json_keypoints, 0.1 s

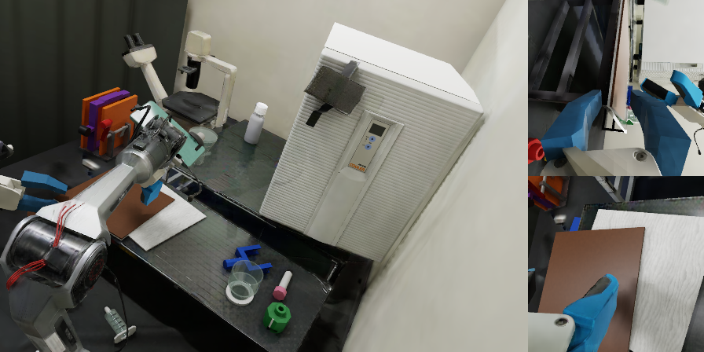R 348 -101 247, 46 47 -76, 10 -87 -47, 65. L 263 41 164, 64 -75 -17, 11 -13 99, 34. Camera -253 -536 786, 83 21 -51, 40 -87 29
{"right": {"points": [293.3, -156.9, 337.7, 343.9, -64.1, 266.8, 352.5, -138.0, 226.7]}, "left": {"points": [186.2, 130.7, 184.6, 266.3, 37.5, 191.2, 260.5, 44.5, 137.6]}}

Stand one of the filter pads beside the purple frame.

{"right": {"points": [293.3, -156.9, 337.7, 343.9, -64.0, 266.9, 352.6, -138.1, 226.6]}, "left": {"points": [187.0, 130.0, 183.3, 266.8, 36.6, 189.2, 260.9, 43.7, 136.2]}}
